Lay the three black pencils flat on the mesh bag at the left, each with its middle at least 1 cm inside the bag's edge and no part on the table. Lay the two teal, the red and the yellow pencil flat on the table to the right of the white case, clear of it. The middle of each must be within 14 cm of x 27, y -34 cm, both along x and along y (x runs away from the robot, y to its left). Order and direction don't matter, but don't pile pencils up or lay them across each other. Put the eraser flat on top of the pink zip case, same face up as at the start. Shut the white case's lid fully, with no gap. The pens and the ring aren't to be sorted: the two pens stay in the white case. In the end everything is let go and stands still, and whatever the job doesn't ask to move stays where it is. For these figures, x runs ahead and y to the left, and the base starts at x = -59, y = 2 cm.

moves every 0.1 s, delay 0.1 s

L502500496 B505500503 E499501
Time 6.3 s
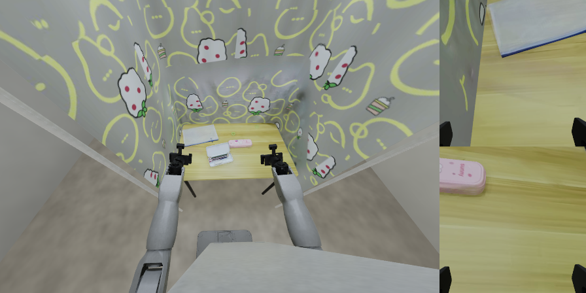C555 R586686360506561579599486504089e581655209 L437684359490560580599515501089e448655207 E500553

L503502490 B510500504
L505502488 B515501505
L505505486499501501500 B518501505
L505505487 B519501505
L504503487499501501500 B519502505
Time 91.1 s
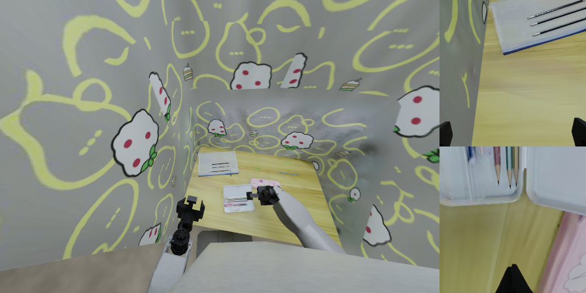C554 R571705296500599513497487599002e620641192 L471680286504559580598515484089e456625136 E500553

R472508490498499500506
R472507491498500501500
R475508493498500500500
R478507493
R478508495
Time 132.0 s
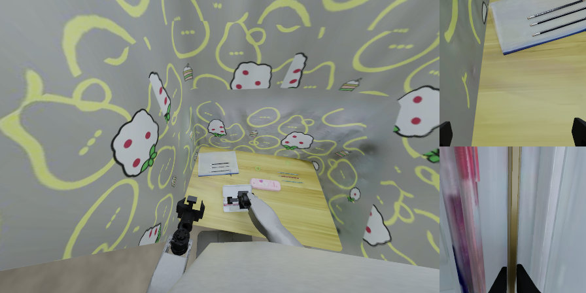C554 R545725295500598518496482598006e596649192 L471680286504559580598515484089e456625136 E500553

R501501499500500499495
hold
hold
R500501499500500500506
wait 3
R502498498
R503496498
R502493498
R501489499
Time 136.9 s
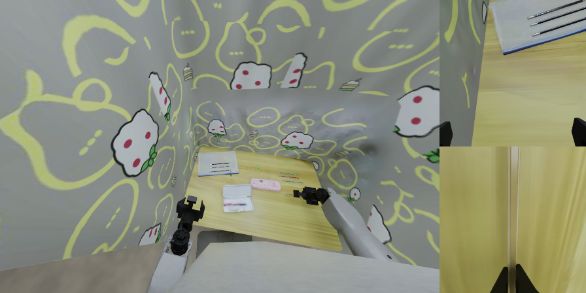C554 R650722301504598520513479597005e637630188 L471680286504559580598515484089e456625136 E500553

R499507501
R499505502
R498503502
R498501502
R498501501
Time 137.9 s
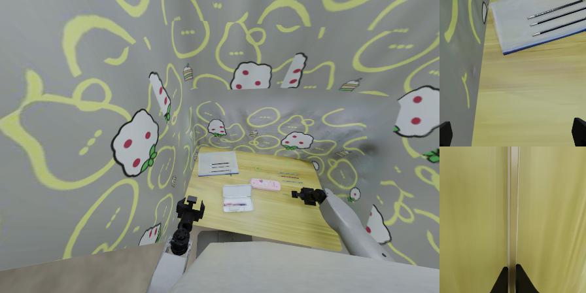C554 R649724301504598521513479597005e635631189 L471680286504559580598515484089e456625136 E500553

hold
R500500500500500500540
R500499500500500501540
R500497500500500501540
R501496500500500500540
R501490500500500500532
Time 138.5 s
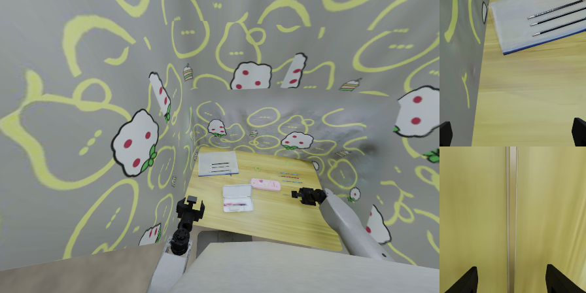C554 R649724302504598522513478597066e636631188 L471680286504559580598515484089e456625136 E500553

R500486498499500500516
R488481495498495499500
R478476493498489499500
R461482491498481498500
R450492486497477497500
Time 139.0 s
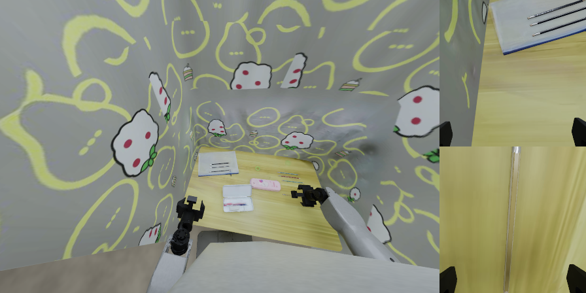C554 R640715300502598520499480598081e639628186 L471680286504559580598515484089e456625136 E500553

R444497483497475498500
R445495485497475498500
R448494486497476498500
R451492489498476497500
R449491492498476497500
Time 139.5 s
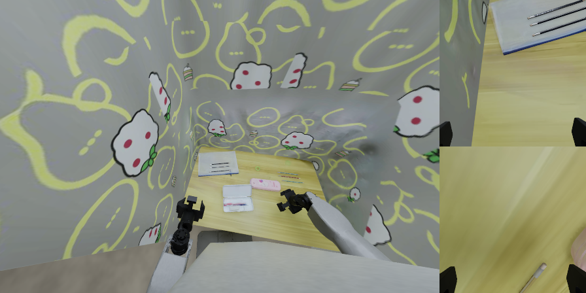C554 R613715291498599515460486590081e642625184 L471680286504559580598515484089e456625136 E500553

R448491492498476497500
R447491492498476498500
R448492492498476498500
R449492493499476498500
R448492494499476498500
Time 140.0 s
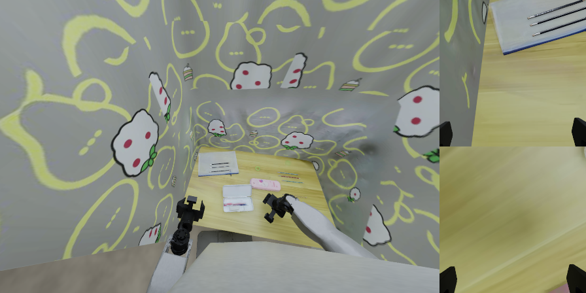C554 R585713283497600509424492564081e642627190 L471680286504559580598515484089e456625136 E500553

R447492494498476498500
R443492494498476498500
R443491495499477498500
R444491495499477499500
R449492496499479499500
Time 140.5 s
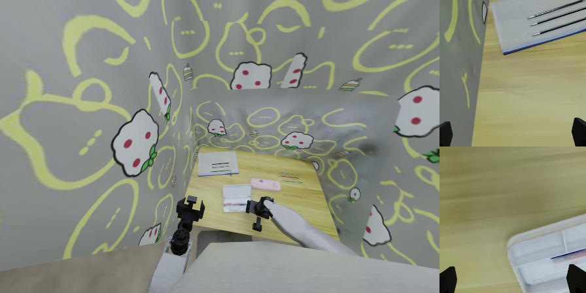C554 R555710275499600502402499521081e633635200 L471680286504559580598515484089e456625136 E500553

R454493497499481499500
R463498501500485499500
R469503504500489499500
R481509507500494499500
R487511510e493504521
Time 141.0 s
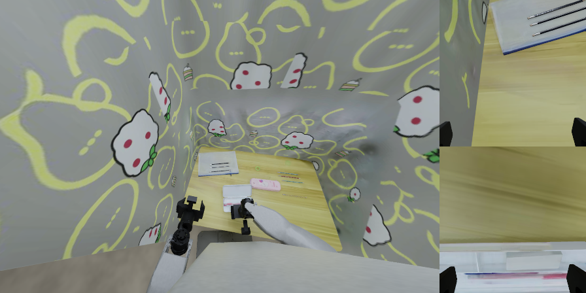C554 R536711273500600501400500496081e623641207 L471680286504559580598515484089e456625136 E500553

R492510509e499501520
R498508511
R502506511
R499505505
R498503503
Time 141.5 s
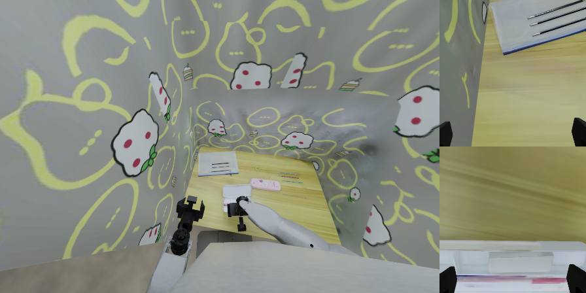C554 R534715276500600501400501495081e621642213 L471680286504559580598515484089e456625136 E500553

R497502502e502499511
R498501502e503498510
R501500504
R505500505
R504501501
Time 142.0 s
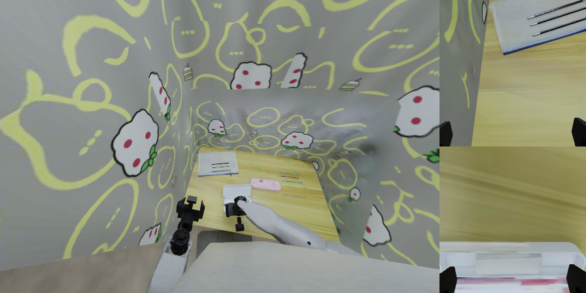C554 R531715276499600501400499495081e620642215 L471680286504559580598515484089e456625136 E500553

R503500501
R503500501
R503500501
hold
hold
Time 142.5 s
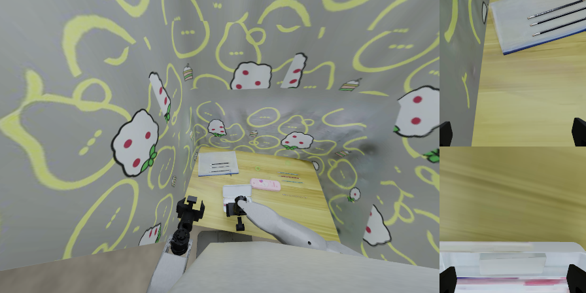C554 R532715277500600501400500495081e620642215 L471680286504559580598515484089e456625136 E500553

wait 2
R500507504
R499512508
R500513510
R498509508500499500500
R496507505e499499512
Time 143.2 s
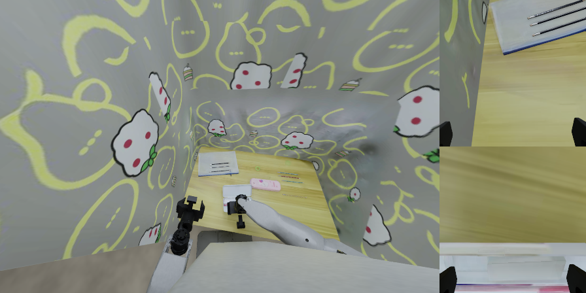C554 R534720280501600501400501496081e620642217 L471680286504559580598515484089e456625136 E500553

R496507503e500499511
R499506505
R501506506
R499507502
R498506502
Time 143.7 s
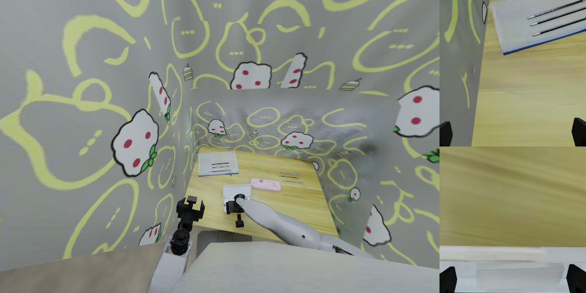C554 R533723281501600501400501495081e619642220 L471680286504559580598515484089e456625136 E500553

R498503502
R497501501e501499505
R497500500e501499505
hold
hold
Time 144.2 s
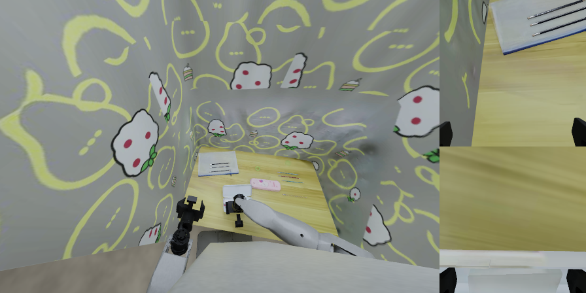C554 R532724281501600501400501495081e619642221 L471680286504559580598515484089e456625136 E500553

hold
hold
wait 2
R500500500500500500495
R500500500500500500495
R500500500500500500492
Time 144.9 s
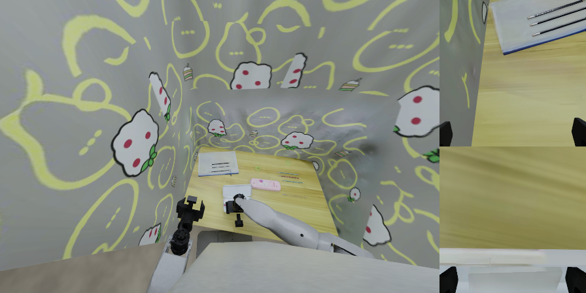C554 R532724281500600501400500495078e619642221 L471680286504559580598515484089e456625136 E500553

R500500500500500500492
R499500500500500500492
R500500500500500500492
R500500500500500500492
R501500500500500500492
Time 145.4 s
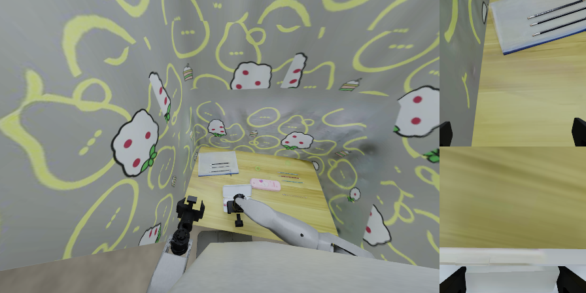C554 R532724281500600501400500495065e619642221 L471680286504559580598515484089e456625136 E500553

R500500500500500500495
R500500500500500500495
R499500500500500500506
R500500500
hold
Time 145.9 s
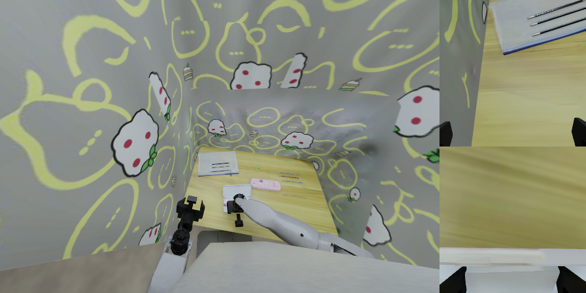C554 R532724281500600501400500495065e619642221 L471680286504559580598515484089e456625136 E500553

hold
R501494500
R502489501
R502485501
R502484501
R501477500
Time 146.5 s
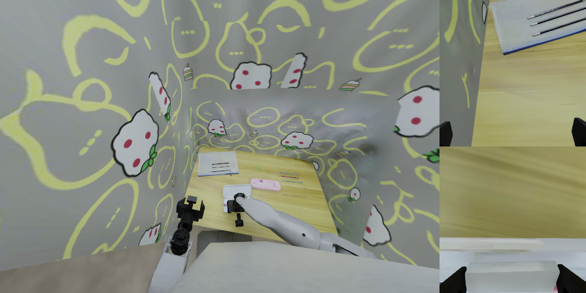C554 R532720282500600501400500495065e621641222 L471680286504559580598515484089e456625136 E500553

R499471499
R509466507500502500500
R520465513500505500500e521488509
R537472524501508499500e529483510
R548478532501510499500
